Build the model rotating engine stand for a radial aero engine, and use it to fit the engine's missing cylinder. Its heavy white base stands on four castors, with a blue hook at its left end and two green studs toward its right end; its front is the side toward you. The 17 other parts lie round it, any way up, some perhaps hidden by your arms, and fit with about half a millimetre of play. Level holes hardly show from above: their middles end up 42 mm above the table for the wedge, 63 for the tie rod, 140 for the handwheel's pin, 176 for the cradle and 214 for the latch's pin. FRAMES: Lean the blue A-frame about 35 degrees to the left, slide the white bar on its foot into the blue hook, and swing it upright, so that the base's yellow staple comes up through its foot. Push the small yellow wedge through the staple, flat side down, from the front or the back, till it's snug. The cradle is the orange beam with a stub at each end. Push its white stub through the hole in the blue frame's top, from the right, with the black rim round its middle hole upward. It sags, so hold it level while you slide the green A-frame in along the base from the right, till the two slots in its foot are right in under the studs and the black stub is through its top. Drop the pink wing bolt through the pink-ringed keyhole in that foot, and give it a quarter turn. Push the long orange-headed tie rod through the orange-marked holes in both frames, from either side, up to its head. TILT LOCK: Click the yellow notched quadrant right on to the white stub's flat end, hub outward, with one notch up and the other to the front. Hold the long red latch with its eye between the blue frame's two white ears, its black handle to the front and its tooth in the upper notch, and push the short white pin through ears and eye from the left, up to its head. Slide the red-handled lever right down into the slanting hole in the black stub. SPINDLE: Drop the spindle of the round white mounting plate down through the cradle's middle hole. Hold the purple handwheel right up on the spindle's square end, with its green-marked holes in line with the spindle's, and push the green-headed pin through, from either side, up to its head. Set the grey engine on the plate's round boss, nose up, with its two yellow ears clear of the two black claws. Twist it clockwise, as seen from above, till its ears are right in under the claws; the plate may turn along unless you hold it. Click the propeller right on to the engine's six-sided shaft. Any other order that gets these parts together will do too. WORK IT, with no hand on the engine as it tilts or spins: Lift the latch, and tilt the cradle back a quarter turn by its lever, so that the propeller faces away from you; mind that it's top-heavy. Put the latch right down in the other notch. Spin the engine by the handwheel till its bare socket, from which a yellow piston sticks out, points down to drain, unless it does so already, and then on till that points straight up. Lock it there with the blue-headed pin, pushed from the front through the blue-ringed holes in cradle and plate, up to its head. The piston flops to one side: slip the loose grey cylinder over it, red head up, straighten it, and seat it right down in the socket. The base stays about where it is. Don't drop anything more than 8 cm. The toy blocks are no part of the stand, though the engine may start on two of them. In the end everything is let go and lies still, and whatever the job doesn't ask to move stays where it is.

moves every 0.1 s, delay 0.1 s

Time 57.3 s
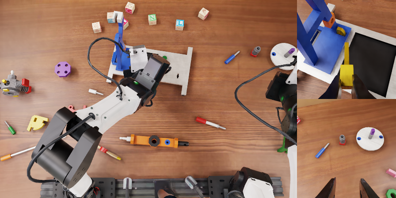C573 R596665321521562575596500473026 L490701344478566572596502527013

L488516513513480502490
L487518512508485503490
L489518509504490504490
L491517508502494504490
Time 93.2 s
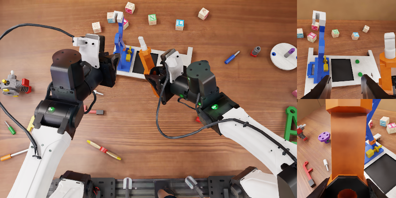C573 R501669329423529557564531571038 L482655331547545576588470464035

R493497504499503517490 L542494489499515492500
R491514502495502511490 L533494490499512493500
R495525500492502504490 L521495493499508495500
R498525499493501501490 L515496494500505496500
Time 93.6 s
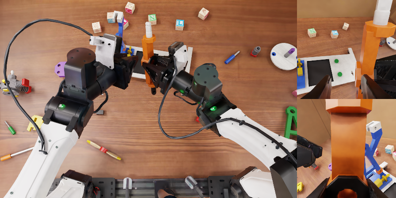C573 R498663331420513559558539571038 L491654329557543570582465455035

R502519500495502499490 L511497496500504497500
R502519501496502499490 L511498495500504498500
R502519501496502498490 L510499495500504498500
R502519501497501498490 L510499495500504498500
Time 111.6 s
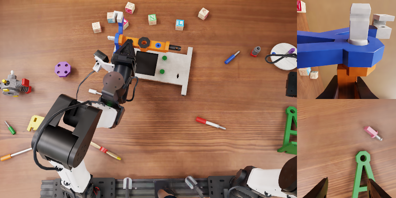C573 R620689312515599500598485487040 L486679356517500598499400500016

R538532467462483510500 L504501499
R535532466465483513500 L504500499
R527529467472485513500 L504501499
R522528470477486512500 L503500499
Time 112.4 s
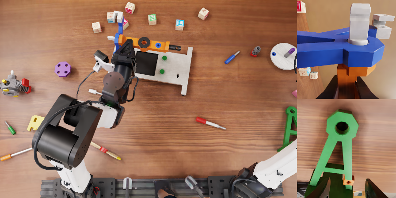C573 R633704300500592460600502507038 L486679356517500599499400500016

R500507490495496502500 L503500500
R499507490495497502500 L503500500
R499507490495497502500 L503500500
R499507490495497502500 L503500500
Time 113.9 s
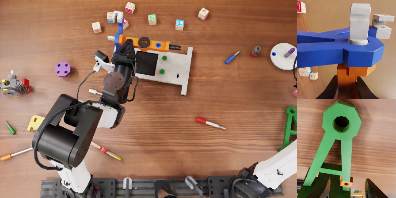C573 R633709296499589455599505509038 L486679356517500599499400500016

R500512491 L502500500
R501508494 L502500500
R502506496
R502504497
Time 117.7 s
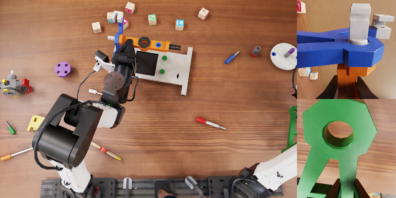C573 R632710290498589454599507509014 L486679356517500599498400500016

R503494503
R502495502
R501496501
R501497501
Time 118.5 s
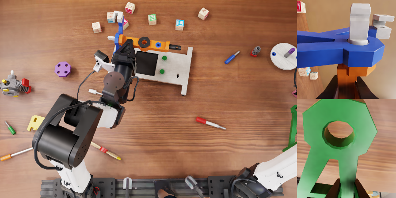C573 R633708291499589455599506509014 L486679356517500599498400500016

R494492509504499501490
R488484517508498503490
R477479537517494507490
R465480555525491511490
R453484564529487516490
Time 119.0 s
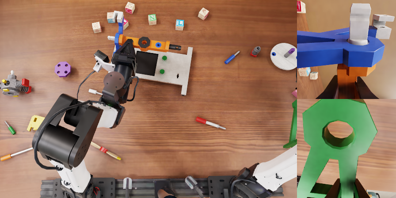C573 R629701298499594466599506514014 L486679356517500599498400500016

R445488567531485520490
R442489567533482522490
R439487567533481523490
R435484563533479524490
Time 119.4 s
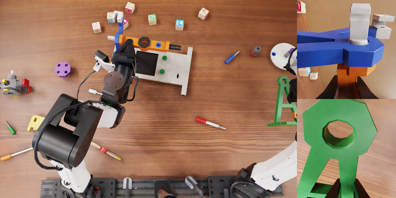C573 R614697317487599494593514532014 L486679356517500599498400500016

R432481560533477524490
R430479556533476525490
R427477551533475525490
R423477544532474526490
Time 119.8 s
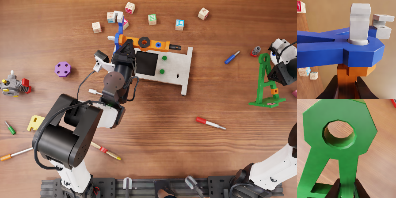C573 R595690338465591524578514561014 L486679356517500599498400500016

R420477537531472527490
R418477530531471528490
R418476525532470528490
R416476517532468529490
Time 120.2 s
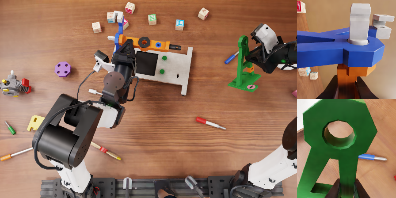C573 R574684350441571538556502583014 L486679356517500599498400500016

R415476511531467530490
R415485502530467530490
R416495495527467530490
R424514488517471526490
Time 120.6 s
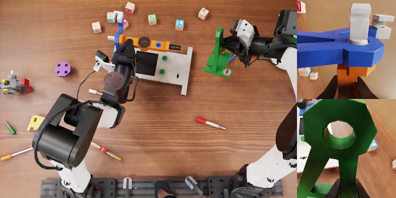C573 R553678356420544539533478592014 L486679356517500599498400500016

R433528485508476522490
R449537485498484516490
R460540485491490512490
R471535487489494509490
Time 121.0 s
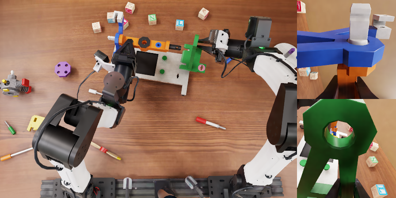C573 R536684356409528530520465592014 L486679356517500599498400500016

R476532488488495507490
R483526488488496506490
R488521488490496505490
R492518489492496504490
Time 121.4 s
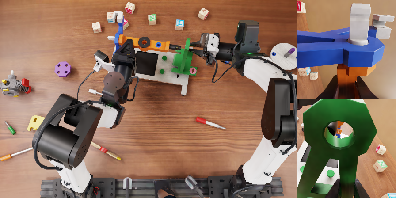C573 R532688356408527529520469593014 L486679356517500599498400500016

R493518489493496504490
R493518489493496504490
R492518489493496504490
R493514489494496503490
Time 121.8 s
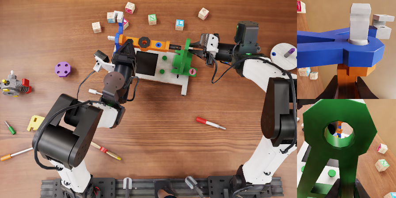C573 R531691355408527527520473594014 L486679356517500599498400500016

R494506492497497503490
R497500496499498502490
R499500498
hold
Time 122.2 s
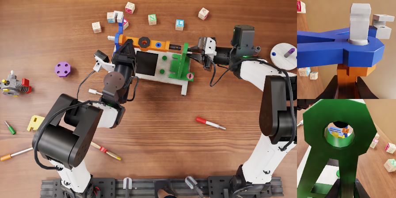C573 R530692353406525524518475595014 L486679356517500599498400500016

hold
hold
hold
R498501500
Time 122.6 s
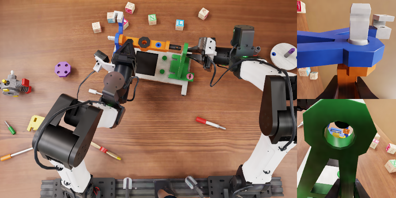C573 R530692353406525524518476595014 L486679356517500599498400500016

R496502501499499500490
R495502501
R494501503
R493500504500499500490
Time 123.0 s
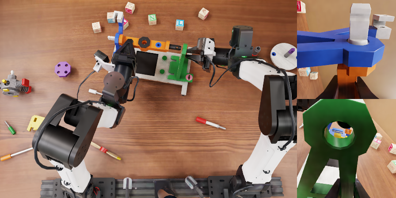C573 R529692352406525523517477596014 L486679356517500599498400500016

R493500505
R493500506
R493500506501500500490
R490500506501499500490
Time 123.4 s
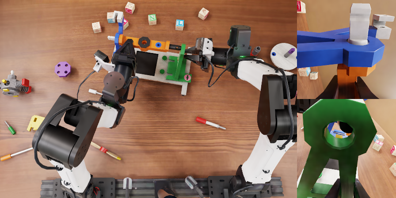C573 R527692352405524521516477596014 L486679356517500599498400500016

R488501506
R486501507
R484501508500499499490
R480502508
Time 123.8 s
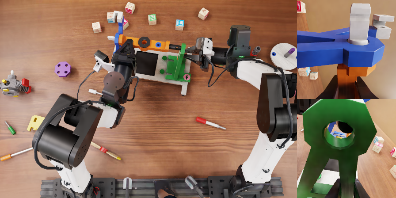C573 R527692353405522520515478596014 L486679356517500599498400500016

R477502508
R478502505501499498490
R481502504
R484501504
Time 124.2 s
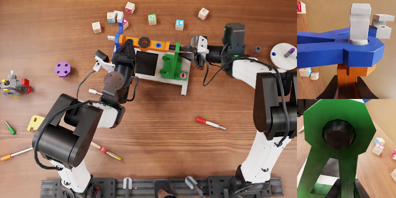C573 R522692354405523520514477596014 L486679356517500599500400500016

R486501503
R487501503
R488501503
R487501503
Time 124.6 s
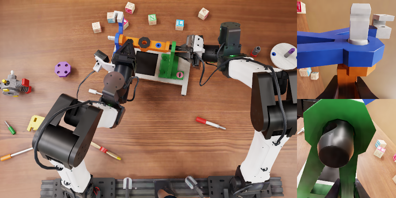C573 R520692355405523519514477596014 L486679356517500599499400500016

R487501503
R488501503
R490501503
R490501503
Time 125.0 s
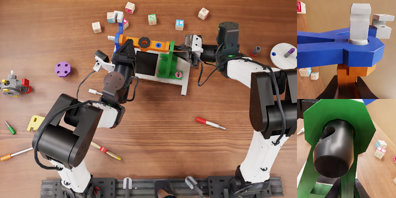C573 R519692355405523519514477596014 L486679356517500599499400500016

R490501503
R490501503
R490501503
R490502503
R490502503
R490501503
R490501503
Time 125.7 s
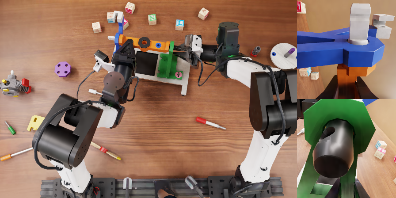C573 R519692355404522519514478596014 L486679356517500599499400500016

R491502503
R491501503
R490502503
R491502503
R491502502500501499490
R491502502500502500490
R491502502500503500490
R491503502500503499490
R491503502499502498490
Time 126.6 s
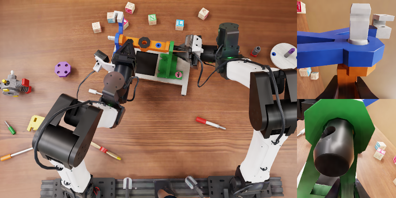C573 R519692355404521520515477596014 L486679356517500599499400500016

R491503502499502498490
R491502502500502498490
R491502502500502498490
R491503502499502498490
R491503502499502498490
R491503502500502498490
R491502502500502498490
R491503502499502498490
R491503502499502498490
R491503502500502498490
R491503502500502498490
R492503502500503498490
R492502502500504499490
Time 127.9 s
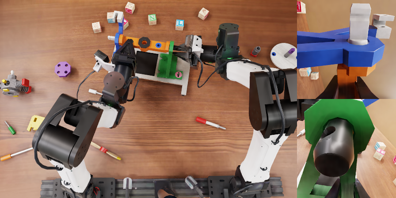C573 R519692355404520520515477596014 L486679356517500599499400500016

R492502502500505500490
R492502502500506500490
R492502502499505499490
R492502502499504498490
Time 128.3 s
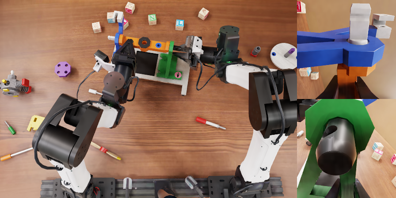C573 R519692355404518523519477596014 L486679356517500599499400500016

R492502501499503498490
R492502501499503498490
R492502501499503498490
R492502501499503498490
R492502501499503498490
R492502501499503498490
R492502501499502498490
R492502501499503498490
R492502501500503498490
R492502501499503498490
R492502501499502498490
R492502501499502498516 L500499500499500499516
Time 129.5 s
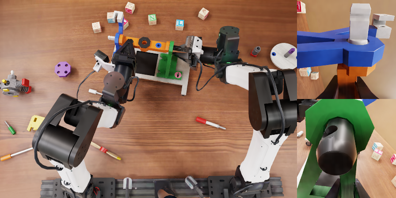C573 R519692355404518523519478596014 L486679356517500599499400500016

R492502501500502498516 L500500500499500499516
R493502502500503498513 L499498500500500499511
R502503504500503498500 L498493500
R501502502 L498493500503499501500
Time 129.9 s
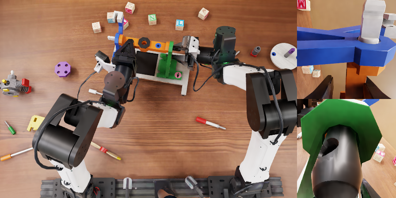C573 R516692355405519523519478596029 L487681356518503598497400503030

R502502502 L497494500503499501500
R505501501 L497495500
R509500501501500499500 L497498500
R515498499 L496498493
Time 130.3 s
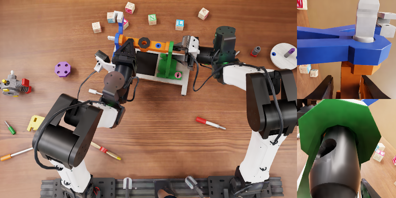C573 R516692355405520524519479596029 L487680356518500598497400501030

R521496497 L494498486501498502500
R520496498 L494500486
R521495497503500501500 L494495486
R524494496503500501500 L494494486
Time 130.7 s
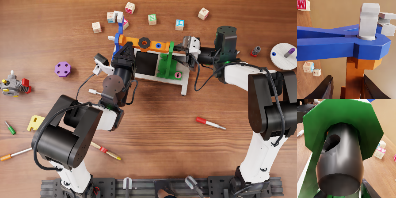C573 R518693354405521523519479596029 L485681353518501598498400502031

R525494496 L495494485
R524492497503500502500 L496493486
R521491497504500502500 L497493488
R521490497503499502500 L498492488
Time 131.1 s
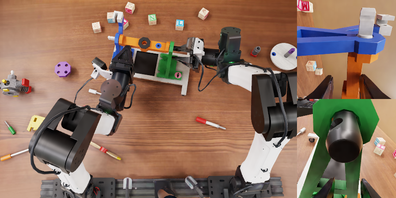C573 R521694353405522524519481596029 L484681350518502598499400502031

R520486497504499502500 L498492488
R520482499506499503500 L499492488
R517479499507498503500 L499492491
R514480498506498504500 L499493493
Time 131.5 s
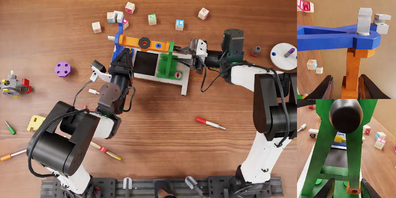C573 R524696352406524524520483596029 L484681348518502598499400502030

R512480499507498504500 L499493495
R512480500507498504500 L500493495
R512481500506498504500 L500493495
R512481500506498503500 L500493495
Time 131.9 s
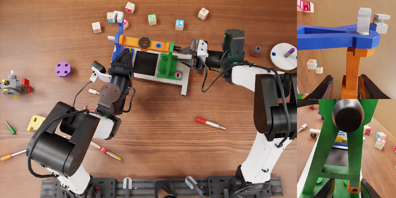C573 R524695352406523524520482596029 L484681347518502598499400502030

R509483500505499503500 L500494497
R504488499504498502500 L499496498
R501495498
hold
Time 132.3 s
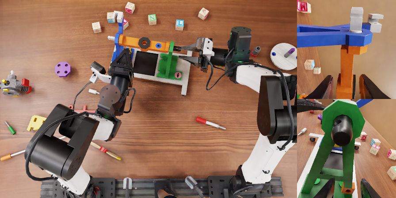C573 R526690352405519523519477596029 L483679346516500599499400500031

hold
hold
R501501501
R501501501
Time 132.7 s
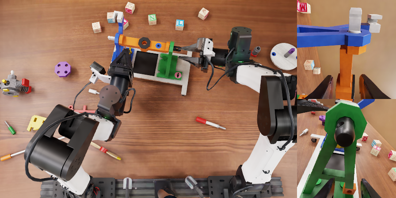C573 R527690352405519523518478596029 L483679346516500599499400500031

hold
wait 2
R512498501499502499500 L495502489499499502500
R524495500499503498500 L490502477498499505500
R542490510498510493500 L473501483496495519500
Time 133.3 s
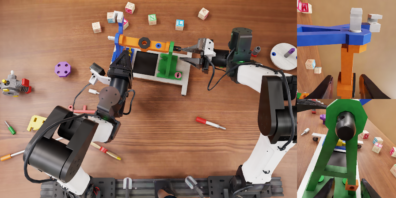C573 R530692351405522524520485597029 L482680343517502599500400502031

R553484520499514489500 L458500495493492532500
R559487530497518481500 L446492508492492541500
R562494534495521475500 L439485515492493545500
R563505530491521469500 L441472516492497546500
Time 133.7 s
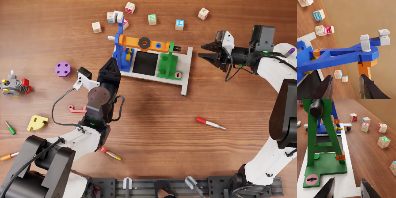C573 R548689355414538535536496593029 L466683340503523597536409521031

R566511525488521467500 L443463515491501546500
R569515517485520465500 L443458503489504544500
R572520510483519464500 L443456495488506542500
R574526501480518464500 L447456481487508539500
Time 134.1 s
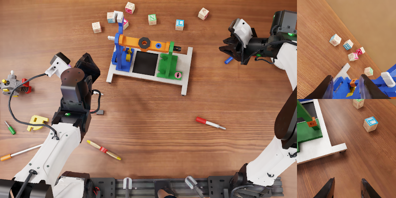C573 R568690359439568539553499585029 L445676339488541590570439537031

R576530495478517465500 L450457473485510537500
R577533486476515465500 L458460464485512533500
R577531481475514466500 L463462460485513531500
R576526475475511466500 L472471462487513526500
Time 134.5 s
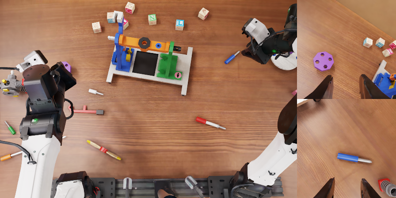C573 R589696354470592526566500575029 L430667324478557579587475542031

R576523472475509467505 L478477467488512522500
R575521467474507468500 L485487484492510516500
R575519465473506468500 L488493498496508511500
R571518463472503470500 L492495504498506506500
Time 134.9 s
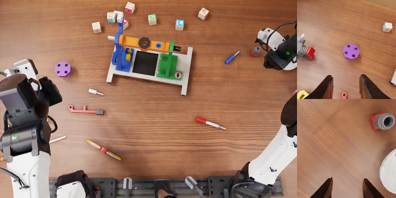C573 R610700343499600502572500569033 L424664315474562574594497535031

R568517462472501472500 L495496505499503503500
R559518466476500477500 L497495505
R551518470479499480500 L497494505
R537518479484498486500 L497494505
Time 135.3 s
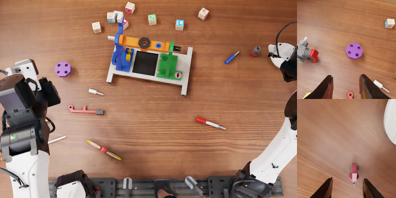C573 R627704332520596478574500567033 L424664315474562574595501532031

R527518486488497490500 L497494505
R516516492491497493500 L497495504
R510514494493498496500 L498496502
R506513496494498497500 L499497501
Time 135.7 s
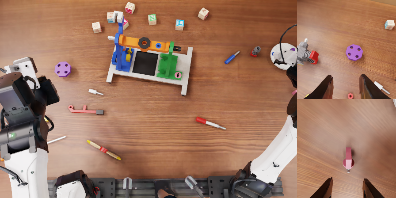C573 R632705329527592473573499568033 L423663316475562574595500532031

R505514496495499498500 L499498501
R505514497495499498500
R504514497495499498500
R503512496496499499500
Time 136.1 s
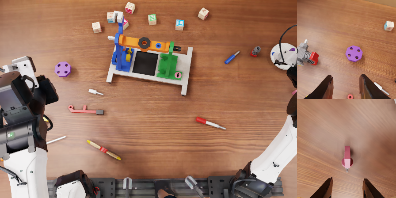C573 R633707329528591471573500569033 L423663316475562575595500532031

R502507498
R501502499
hold
hold
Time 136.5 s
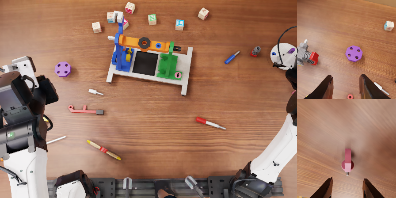C573 R634708328529591469572501569033 L423663316475562575595500532031

hold
R503510497
R505517495
R505517492
R504514492
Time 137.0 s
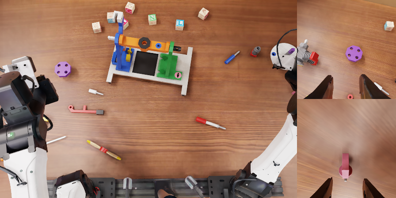C573 R635712327529591470572500569033 L423663316475562575595500532031

R503512494
R503510495
R502509496
R501506497
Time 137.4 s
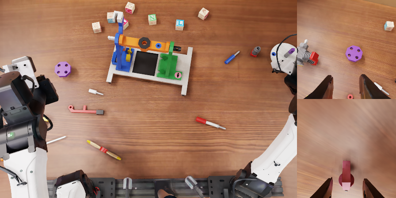C573 R636716326529591470572500569033 L423663316475562575595500532031

R501506497
R502506497
R502508496
R502507496
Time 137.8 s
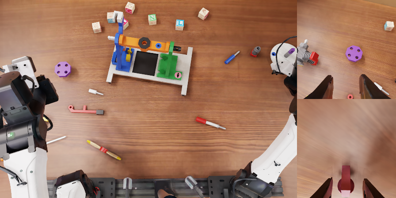C573 R637718325529591470572500569033 L423663316475562575595500532031

R501504497
R500501498
hold
hold
